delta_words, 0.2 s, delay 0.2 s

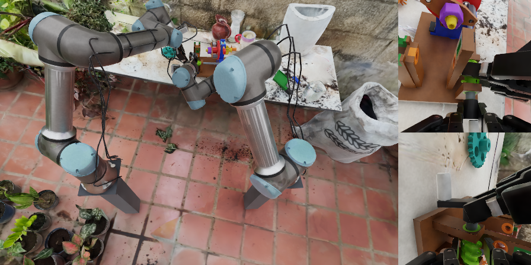R 4 861 921, 22 50 84, 2 -86 51, 38. L -54 854 927, 44 87 -21, 4 -25 -97, 23. Camera 944, 2 87 50, 100 -2 0

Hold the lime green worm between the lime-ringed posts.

R right 0 open 1 L right 9 down 1 away 1 tipaway 0 close 23
